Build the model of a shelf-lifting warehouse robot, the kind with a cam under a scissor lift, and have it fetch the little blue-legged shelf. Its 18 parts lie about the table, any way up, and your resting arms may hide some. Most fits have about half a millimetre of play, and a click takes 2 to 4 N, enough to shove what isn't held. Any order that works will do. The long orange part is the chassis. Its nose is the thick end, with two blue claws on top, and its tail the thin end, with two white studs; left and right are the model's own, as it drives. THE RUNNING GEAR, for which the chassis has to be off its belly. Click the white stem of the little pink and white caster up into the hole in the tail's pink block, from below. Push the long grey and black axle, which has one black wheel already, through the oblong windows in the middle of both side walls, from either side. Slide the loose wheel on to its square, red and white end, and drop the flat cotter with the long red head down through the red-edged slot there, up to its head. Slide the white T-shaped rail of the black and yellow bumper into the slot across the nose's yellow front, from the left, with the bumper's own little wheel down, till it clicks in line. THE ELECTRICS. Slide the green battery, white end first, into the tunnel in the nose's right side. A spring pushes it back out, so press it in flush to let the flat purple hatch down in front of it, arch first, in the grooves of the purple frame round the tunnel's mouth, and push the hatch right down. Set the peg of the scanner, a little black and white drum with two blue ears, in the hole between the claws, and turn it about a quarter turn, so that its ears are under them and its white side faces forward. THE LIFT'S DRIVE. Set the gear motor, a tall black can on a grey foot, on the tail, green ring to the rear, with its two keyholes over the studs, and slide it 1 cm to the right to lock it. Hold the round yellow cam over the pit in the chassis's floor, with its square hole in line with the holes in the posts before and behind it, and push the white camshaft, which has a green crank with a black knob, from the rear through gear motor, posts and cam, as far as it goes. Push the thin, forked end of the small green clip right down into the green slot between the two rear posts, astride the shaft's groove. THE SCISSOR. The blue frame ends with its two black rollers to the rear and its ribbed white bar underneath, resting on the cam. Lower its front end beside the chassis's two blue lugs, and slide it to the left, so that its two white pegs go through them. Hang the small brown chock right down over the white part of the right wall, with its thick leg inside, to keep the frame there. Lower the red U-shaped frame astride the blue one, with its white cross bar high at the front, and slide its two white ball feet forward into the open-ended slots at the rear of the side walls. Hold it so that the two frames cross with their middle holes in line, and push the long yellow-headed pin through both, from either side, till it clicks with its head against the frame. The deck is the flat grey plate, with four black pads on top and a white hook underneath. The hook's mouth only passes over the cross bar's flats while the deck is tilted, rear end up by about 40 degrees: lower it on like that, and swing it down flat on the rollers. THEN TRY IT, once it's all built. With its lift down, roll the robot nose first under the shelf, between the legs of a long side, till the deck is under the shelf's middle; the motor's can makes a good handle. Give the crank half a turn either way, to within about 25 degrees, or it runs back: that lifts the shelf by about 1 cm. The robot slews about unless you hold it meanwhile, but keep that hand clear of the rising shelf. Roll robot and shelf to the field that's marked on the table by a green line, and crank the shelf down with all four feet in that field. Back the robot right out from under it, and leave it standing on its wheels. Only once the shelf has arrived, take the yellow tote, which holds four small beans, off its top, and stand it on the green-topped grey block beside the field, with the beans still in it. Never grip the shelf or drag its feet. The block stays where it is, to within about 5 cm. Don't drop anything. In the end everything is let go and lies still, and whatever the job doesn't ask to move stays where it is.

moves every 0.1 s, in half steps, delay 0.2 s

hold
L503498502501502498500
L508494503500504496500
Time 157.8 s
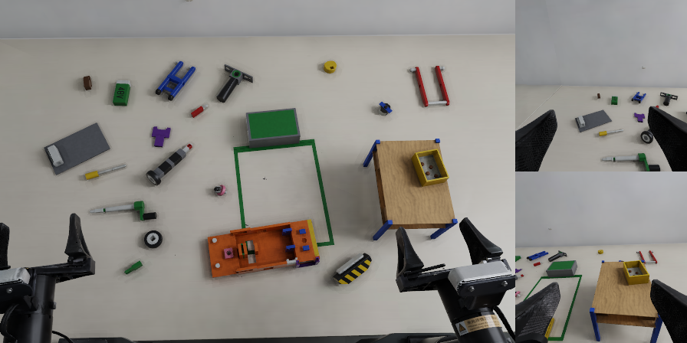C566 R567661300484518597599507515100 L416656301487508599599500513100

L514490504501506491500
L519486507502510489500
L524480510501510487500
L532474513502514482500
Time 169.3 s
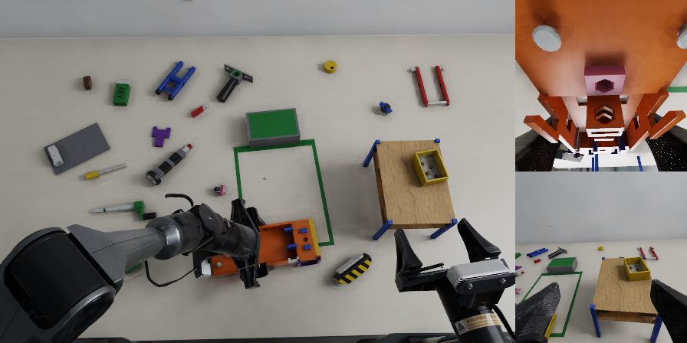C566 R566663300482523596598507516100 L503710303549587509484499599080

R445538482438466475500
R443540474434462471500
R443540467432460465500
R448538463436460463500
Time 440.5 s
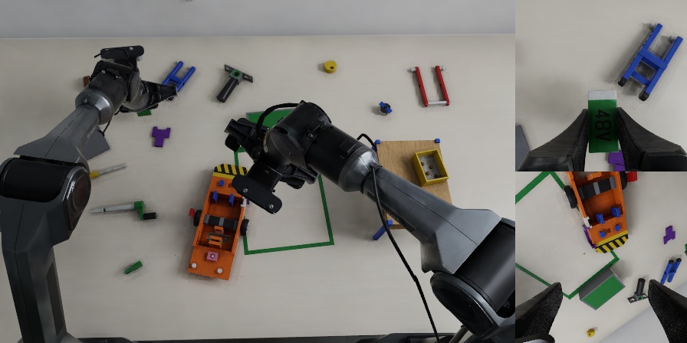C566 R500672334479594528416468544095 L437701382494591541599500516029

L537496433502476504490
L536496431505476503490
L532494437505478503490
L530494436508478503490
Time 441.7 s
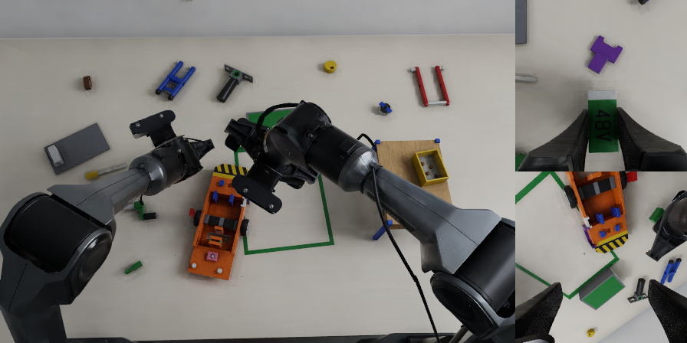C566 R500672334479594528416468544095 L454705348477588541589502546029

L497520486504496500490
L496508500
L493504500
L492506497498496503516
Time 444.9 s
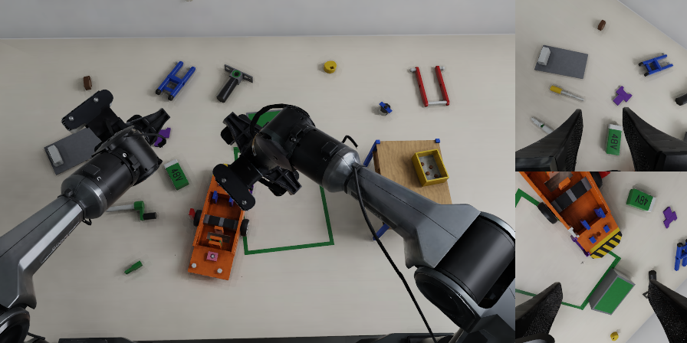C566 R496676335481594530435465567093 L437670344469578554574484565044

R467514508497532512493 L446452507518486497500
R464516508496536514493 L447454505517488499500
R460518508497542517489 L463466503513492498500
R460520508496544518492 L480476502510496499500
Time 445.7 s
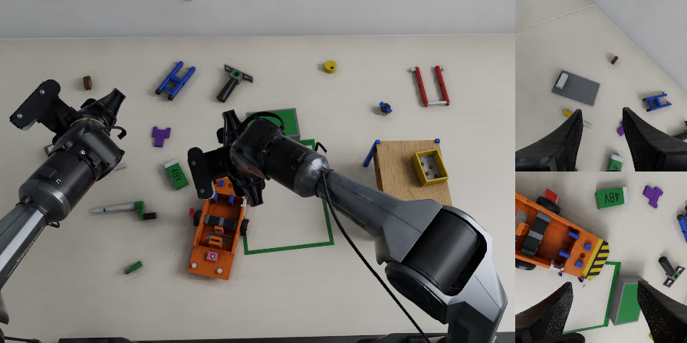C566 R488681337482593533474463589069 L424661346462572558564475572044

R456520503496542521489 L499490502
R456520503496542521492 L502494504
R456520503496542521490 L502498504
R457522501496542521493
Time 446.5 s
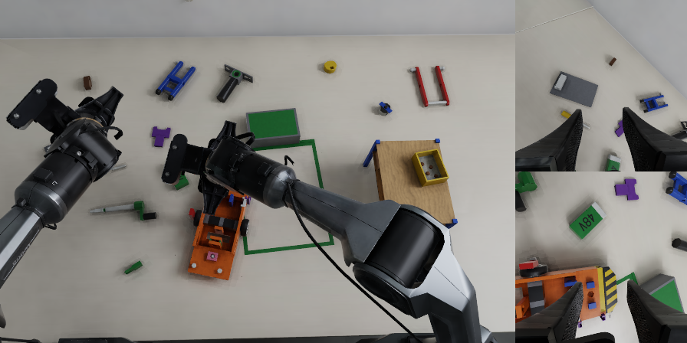C566 R478689337481591537527468591048 L423660346463571560564473572044

R455522496494540525500
R455522496494540525500
R455524493494540525500
R455522493494540525500
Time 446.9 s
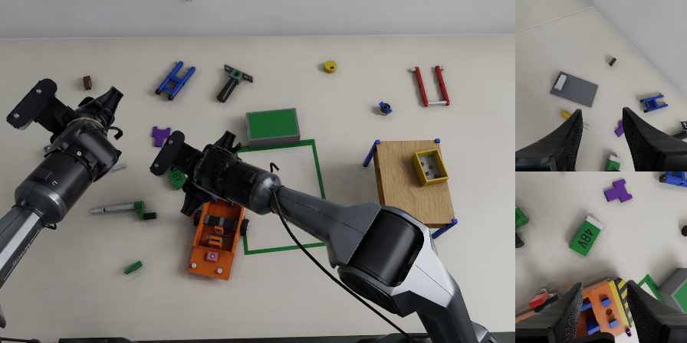C566 R472693337480590539552476582048 L423660346463571560564473572044

R456522492494538525500
R458520493495534523500
R465516495496526518500
R470512495498522515500
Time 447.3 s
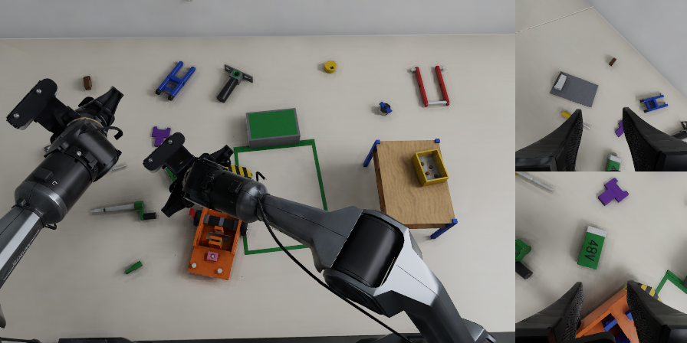C566 R467697336478589541572486568048 L423660346463571560565474572044

R473510495499518513500
R473510495499516513500
R475508494500512512500
R477508495498512511500
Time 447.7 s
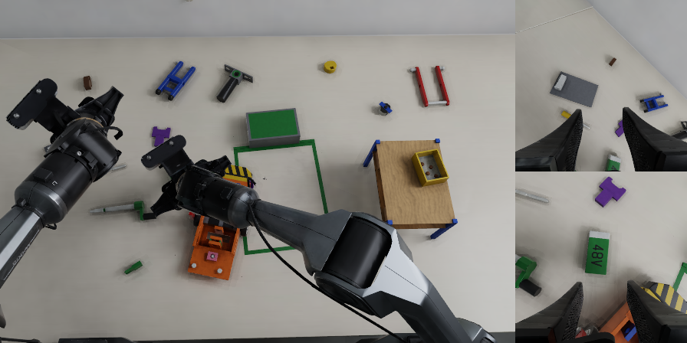C566 R464700335478588542582493557048 L423660346463571560565474572044

R477508495498512511500
R477508495498510511500
R482504496500506507500
R485502498
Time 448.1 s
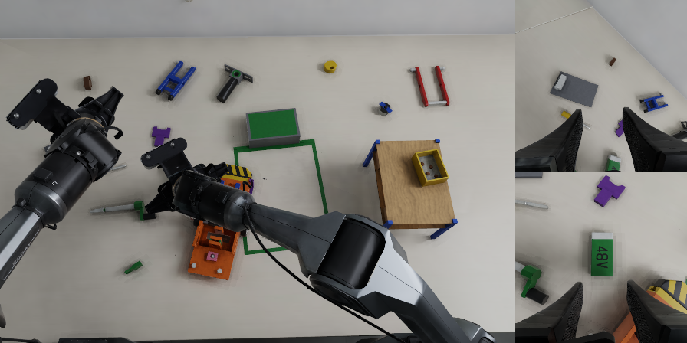C566 R462701334477588542586499550048 L423660346463571560565474572044

R487500499
R488498500
R489500498
R489500498
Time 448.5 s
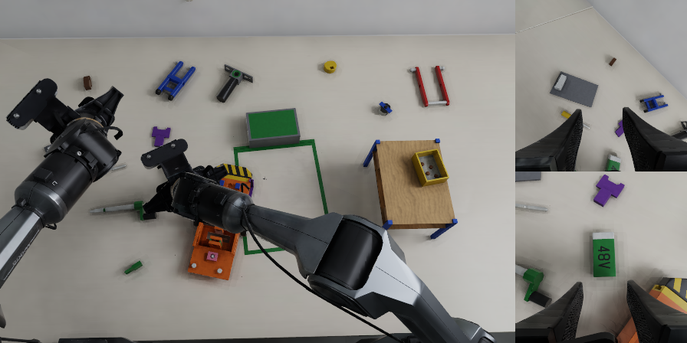C566 R461702334476587542588500548048 L423660346463571560565474572044

R489500498
R494500499
hold
hold
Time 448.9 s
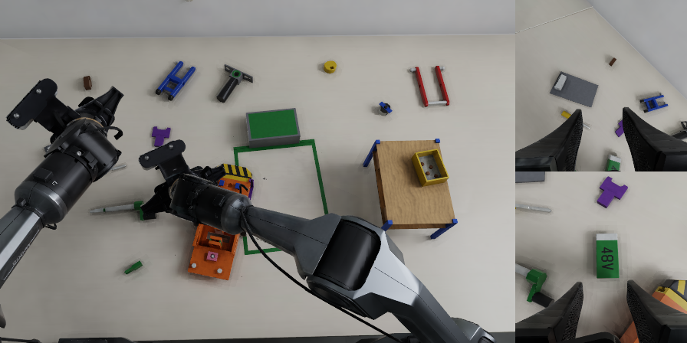C566 R460702334476587543587500549048 L423660346463571560565474572044

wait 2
R503510511498502496500
R502518520496502495500
R505520519494502494500
R508524517496502495500
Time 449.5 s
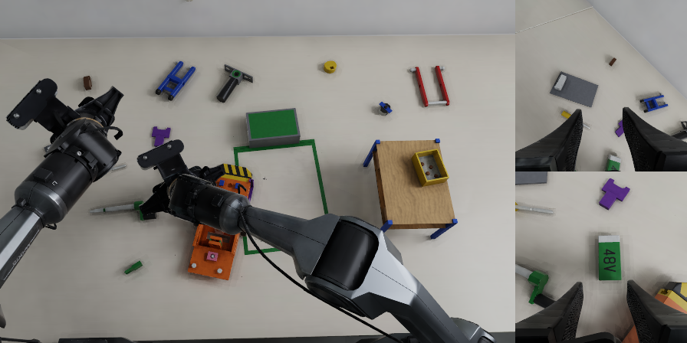C566 R459702335475587543587501549048 L423660346463571560565474572044

R509522515496502495500
R504520512
R503518511
R505516508
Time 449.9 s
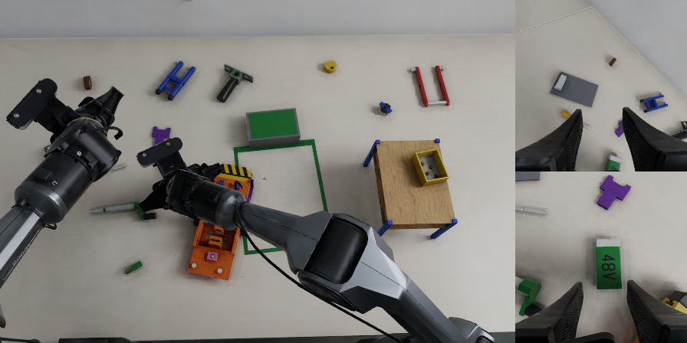C566 R459705337477587542587500549048 L423660346463571560565474572044

R506516509
R506516509
R506510509
R506506506
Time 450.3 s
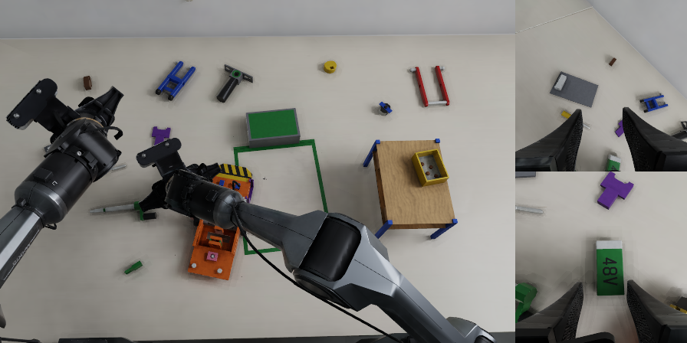C566 R458708338477588542587499549048 L423660346463571560565474572044

R507502504497502501460
R508502503498502499460
R508502503498502499467
R508502503498502499472
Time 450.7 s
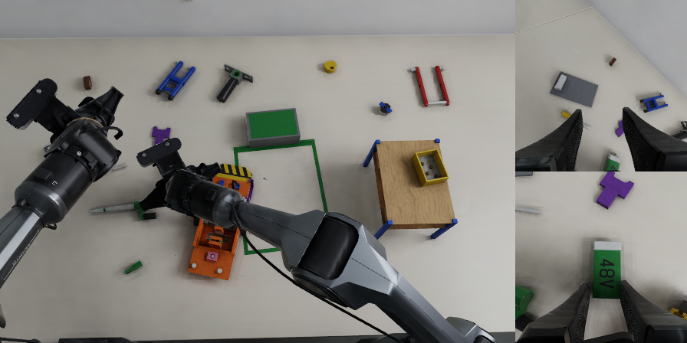C566 R458708338477588542587499549032 L423660346463571560565474572044

R506502501498502499472
R506502501498502499472
R506502501
R506502501
R504502500
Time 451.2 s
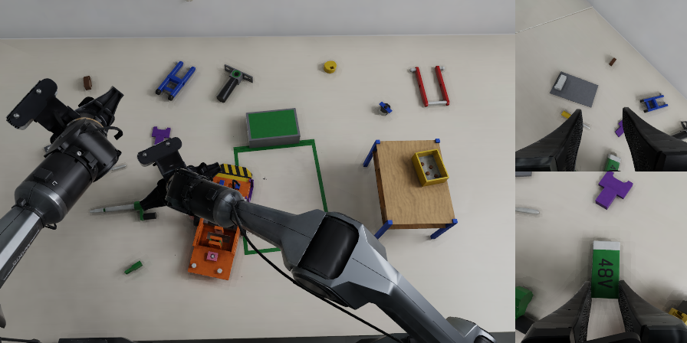C566 R458708339477588542588500548030 L423660346463571560565474572044

R503502499
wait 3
R500494500
R497486501
R505474508499502502490
R511462516501504503490
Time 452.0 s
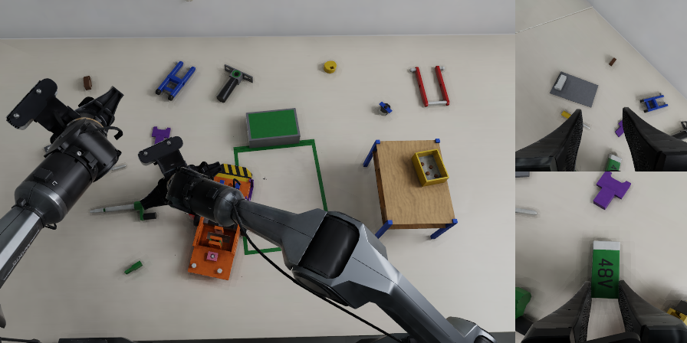C566 R459708339478588542588499548030 L423660346463571560565474572044

R527446533504508505490
R538434545506512506490
R536438544506510506490
R543442545504512505490 L509508496496504500500
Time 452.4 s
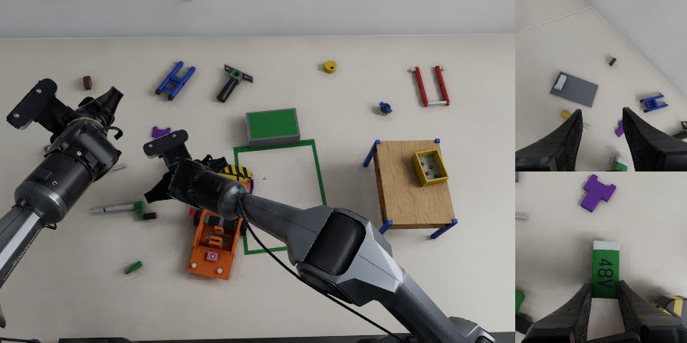C566 R462705341480589541590499544030 L423660346463571560565474572044

R548446544504512505490 L519516493490508501500
R547450538504512505490 L524520491488510500500
R553450540504512505490 L534530486484512499500
R557452540503512502490 L545536481481516500500
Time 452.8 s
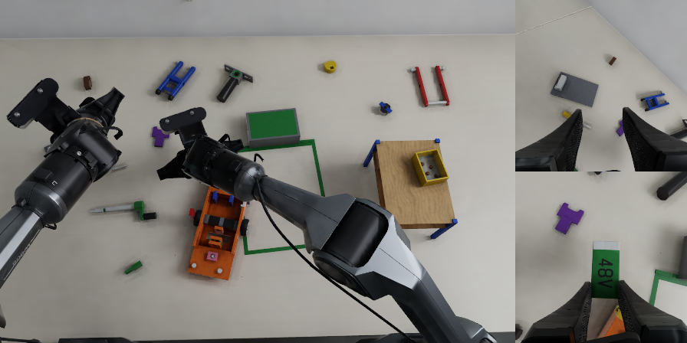C566 R471697349483588544593500537030 L424660346463571560567476571044

R555454536503512502490 L546538479479516499500
R561458535503512502490 L548542476477518500510
R566462534503514502490 L551546471474520500510
R563466532503512502490 L549546469476520501505
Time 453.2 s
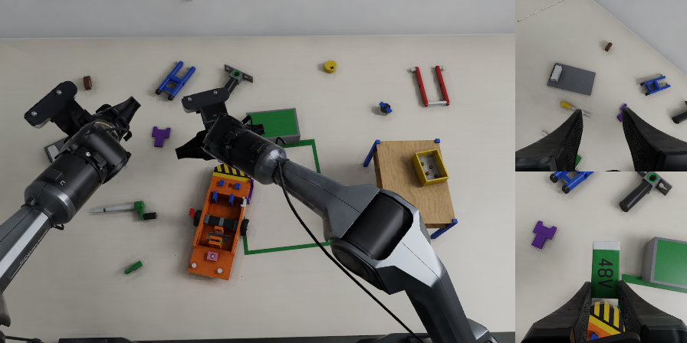C566 R481691355486588545596500529030 L430664344468576557573481566046

R565470531502514501490 L553548464473522502512
R571472530502514501490 L557554458469524500511
R553478521502510501490 L545546462474520500506
R546482517502508501490 L550548458474522500511
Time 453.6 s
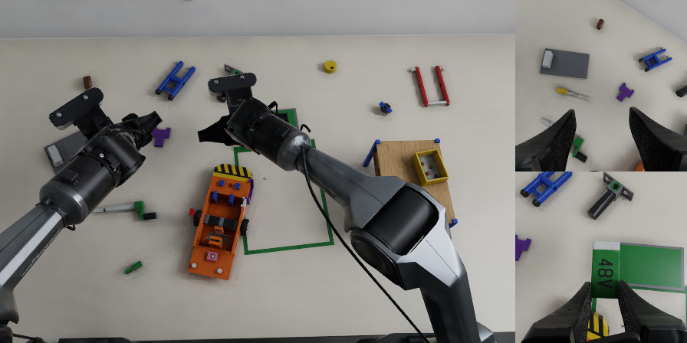C566 R492687360491588546598500521030 L438669341474581552581489558061

R542482516502506501490 L554550451471526501511
R527484510 L564556443466530502517
R512484507 L565558437464532501512
R498486503 L564556434464534501516
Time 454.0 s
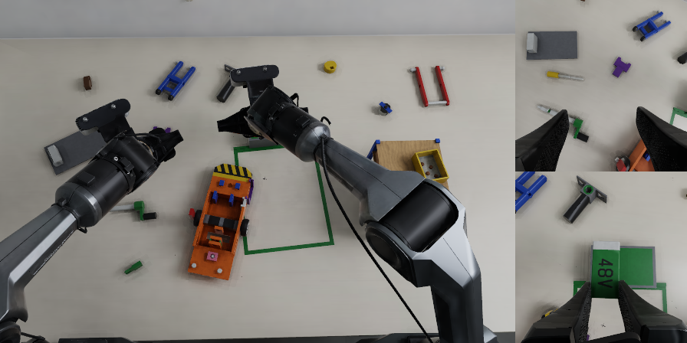C566 R501686362494589545599499515030 L446675336481587545588496546077

R493488503 L564552434465534500511
R492488502 L562550430467534501506
R493488503 L561550427468534499500
R493488503 L559546424468536499500
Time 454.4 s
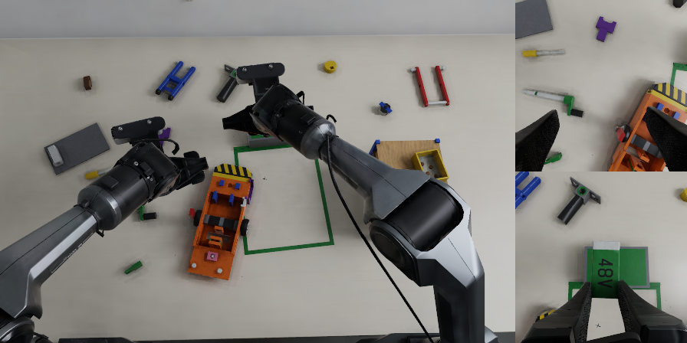C566 R503685363495589545599499514030 L456682328488594533596502528096

R493492503 L558544421466536498500
R494496501 L558544418466536498500
R494496501 L556542417467536496500
R494498501 L536532438476524497500
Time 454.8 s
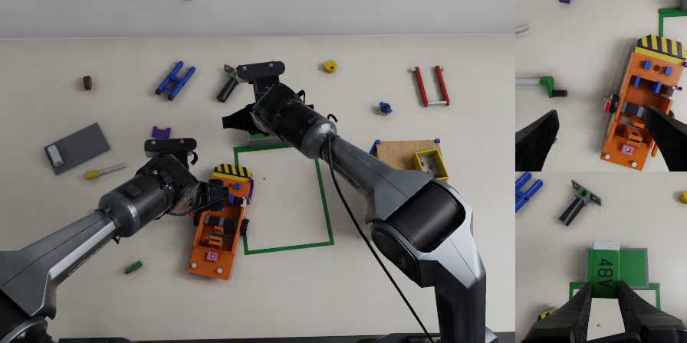C566 R503684363494589546599499514030 L466688319494598521600504507096

L531528442478520498500
L529526442478518498500
L530526441478520498500
L521520452482514498500
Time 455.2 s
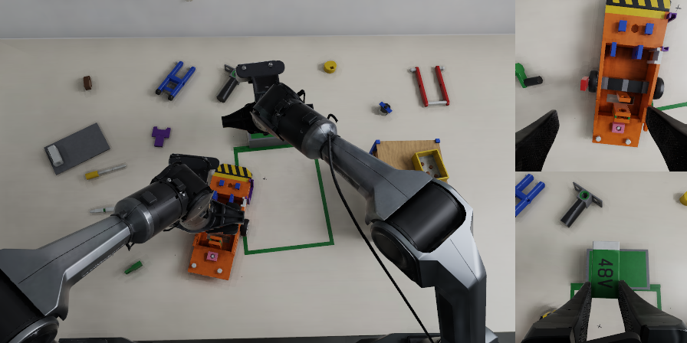C566 R503684363493588546599500515030 L473692311499599511600502491096

L515524460486510500500
L509528466488508500500
L508530468488506500500
L509528470489506498500
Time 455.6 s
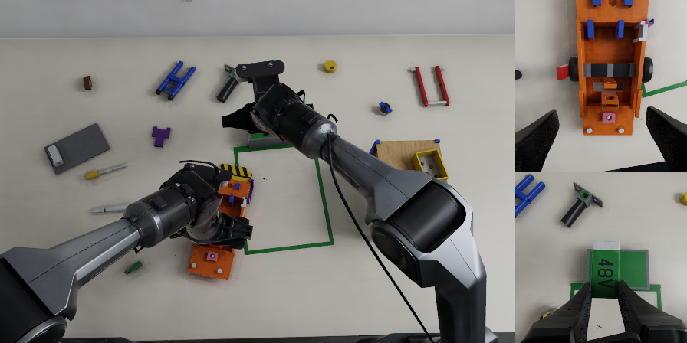C566 R503684363493588546599500515030 L476694306500600505598501482096

L512522477492504497500
L510522480494502499500
L507524485
L504526486
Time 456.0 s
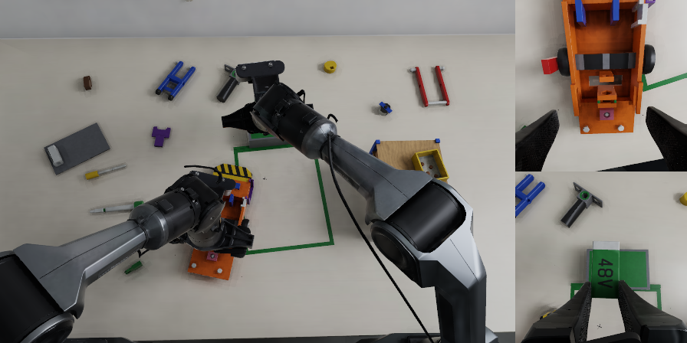C566 R503684363493588546599500515030 L477698303500600501598500478096

L504522486
L504516486
L504510486
L504508486
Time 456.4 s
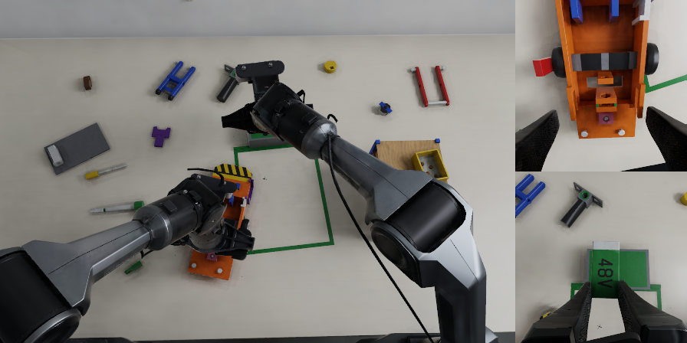C566 R502684363493588546599500515030 L477700303500600501597500478096

L504508486
L504506490
L501504494
hold
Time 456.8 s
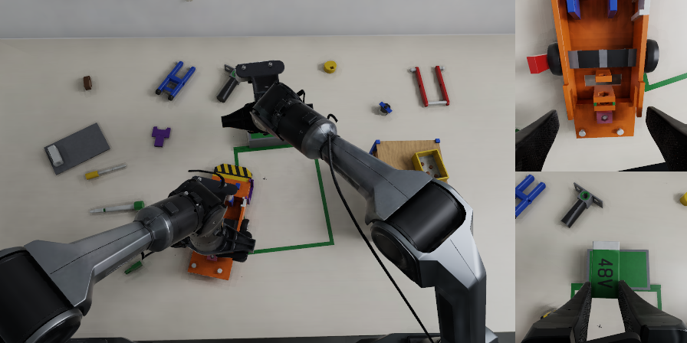C566 R502684363493588547599500515030 L477701301500600500598500478096

hold
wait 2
R503498492500492500490
R503494483500484500490
R506492471500472500490
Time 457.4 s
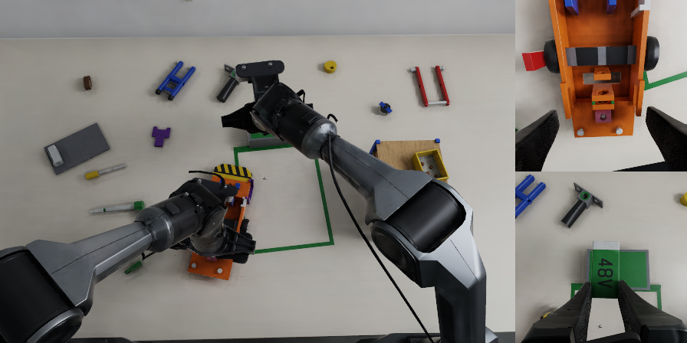C566 R502684363493588547599500515030 L477701301500600499598499479096

R507490462499464502490
R510488457499458502490
R514490455501454503490
R515494453501452503490
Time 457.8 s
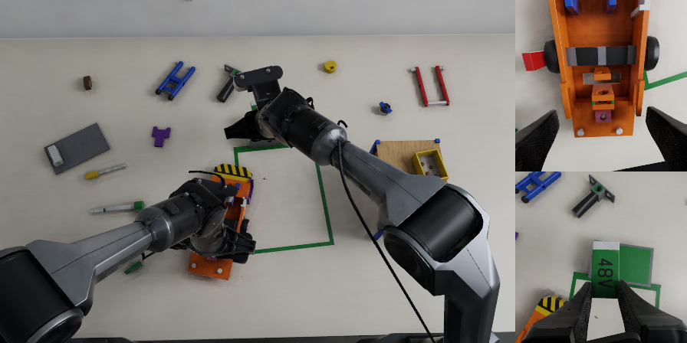C566 R502683359486588545595499531030 L477701301500600499598499479096

R513496452501452503490
R513502452502452501490
R513506452502452501490
R513514452501452503490
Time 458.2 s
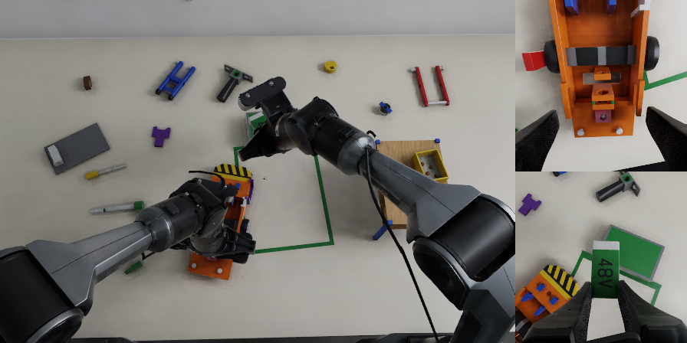C566 R504682351474588539583500555030 L477701301500600499598499479096

R513518452501452503490
R513524452501452503490
R513526452501452503490
R514534450499452502490
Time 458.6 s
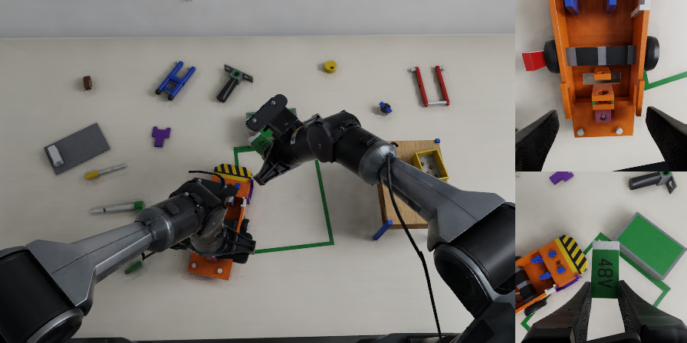C566 R506685343464588530564500576030 L477701301500600499598499479096

R514540450499452502490
R514546447499452502490
R512550446498452503490
R509538459497468505490
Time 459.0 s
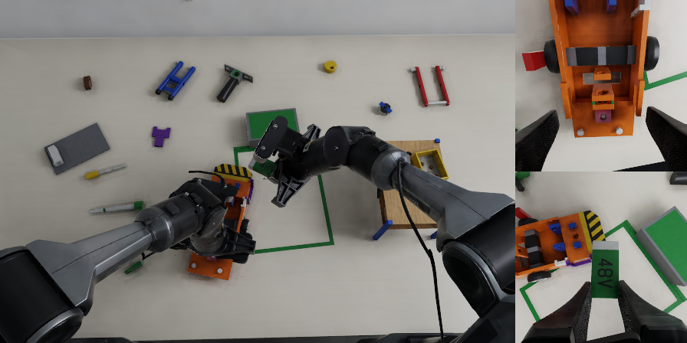C566 R508691336457588520541500591030 L477701301500600499598499479096

R507542469495480504490
R504544479495490504490
R506546483494494501490
R505542489
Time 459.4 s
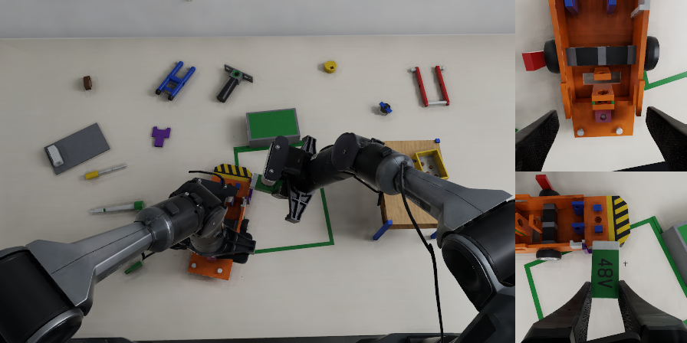C566 R509697331452587512523499597030 L477701301500600499598499479096

R504534493
R505528496
R504526493
R504520493
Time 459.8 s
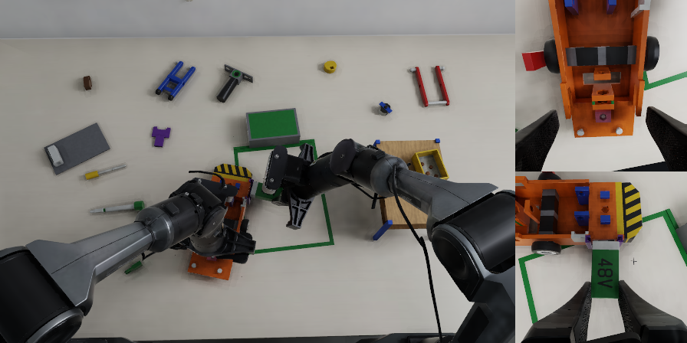C566 R509702329452587510520499598029 L477701301500600499598499479096

R505520491
R505520491
R505524491
R504520493494502501490
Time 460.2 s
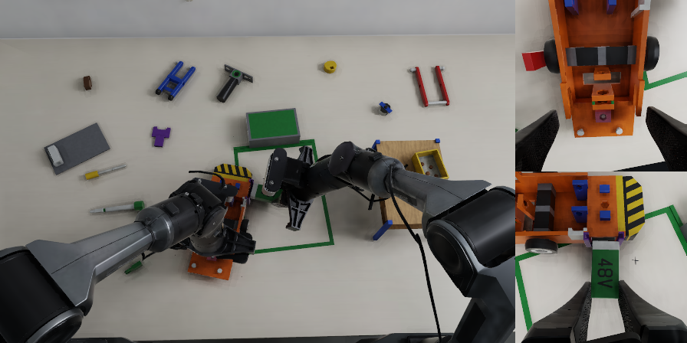C566 R509705330452587510520499598029 L477701301500600499598499479096

R504514493
R504508493
R504506493
R506506494496504502490
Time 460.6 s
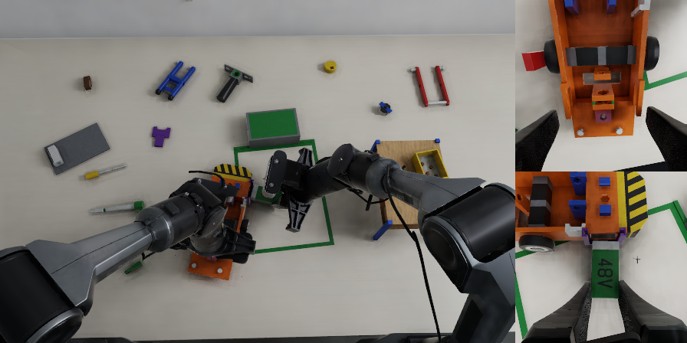C566 R509707330452587510520499598029 L477701301500600499598499479096

R504504493
R503504495
hold
hold
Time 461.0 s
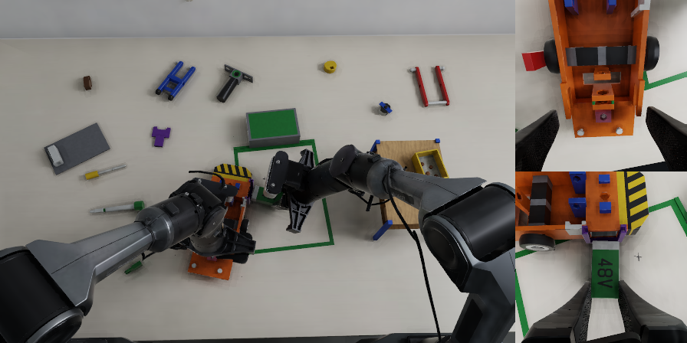C566 R510707329451587510521500598029 L477701301500600499598499479096

hold
L502512501
L503522502
L503528502
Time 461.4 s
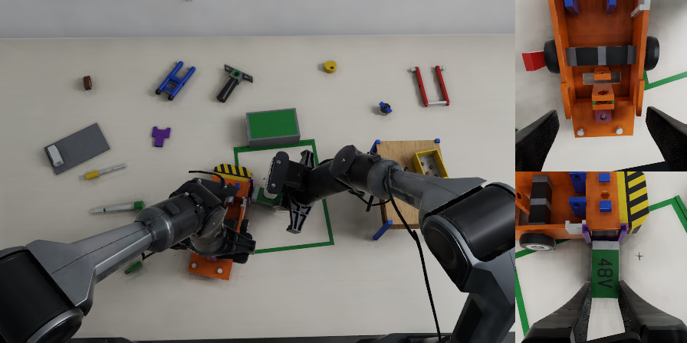C566 R510707329451587510521501598029 L477701301500600499598499479096

L503522499
L501518498
L501518498
L499520497
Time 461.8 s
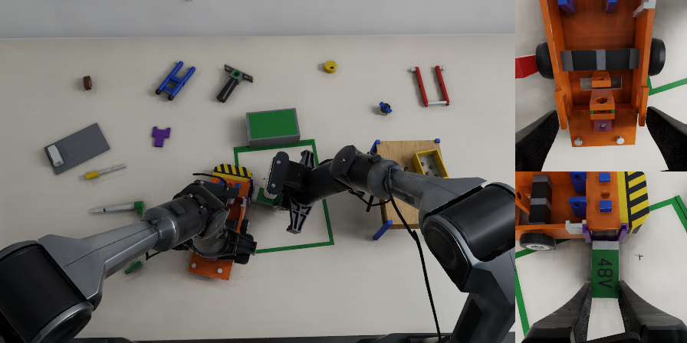C566 R510707329451587510521501598029 L478705301500600499598500478096

L499518497
L499516497
L501516498
L501510498498498499460
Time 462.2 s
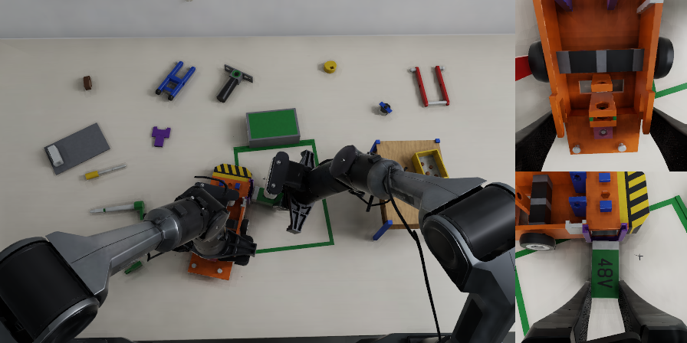C566 R510707329451587510521501598029 L478707301500600499598500478096

L501506498498498499460
L499504497500498500460
L499504497500500500460
L499504497500500500460
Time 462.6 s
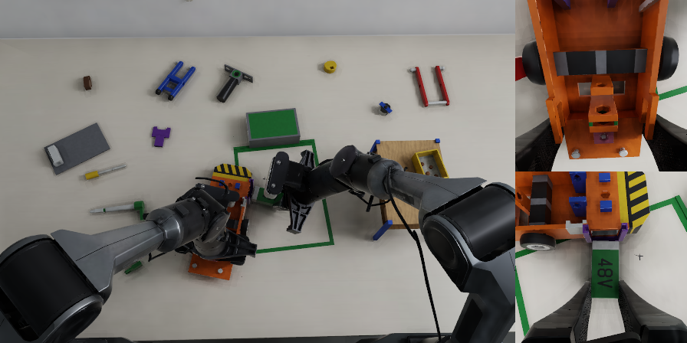C566 R510707329451587510521501598029 L478708301500600499598499479080

L499502497500500500460
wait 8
R499494502498494496490
R497490505496488495490
R497490505496488495490
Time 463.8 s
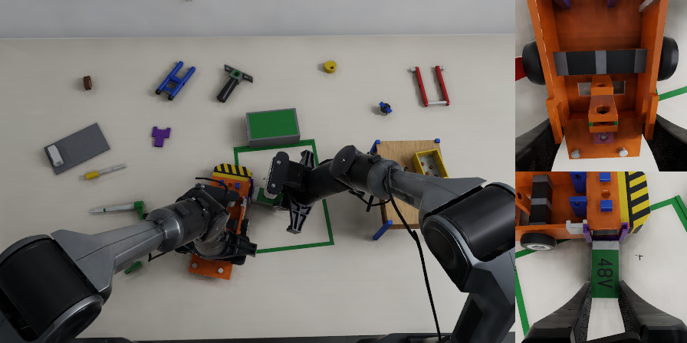C566 R510707329451587510521501598029 L478708301501600499598499479080

R498494503497492498490
hold
hold
R497496501
